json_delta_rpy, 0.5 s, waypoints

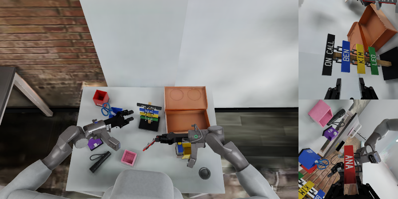R 315 -59 217, 2 98 -22, -61 18 77, 24. L 432 75 204, 48 -84 -25, -41 4 -91, 37. Camera 15 -21 1214, 45 1 -89, 2 -100 0

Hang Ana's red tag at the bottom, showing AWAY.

{"right": {"position": {"x": -15.9, "y": 91.3, "z": 11.6}, "rotation": {"roll": -10.1, "pitch": -15.5, "yaw": 16.2}, "grip": 0.00}, "left": {"position": {"x": -87.9, "y": 91.4, "z": -6.9}, "rotation": {"roll": 9.6, "pitch": 38.6, "yaw": 7.3}, "grip": 0.54}}
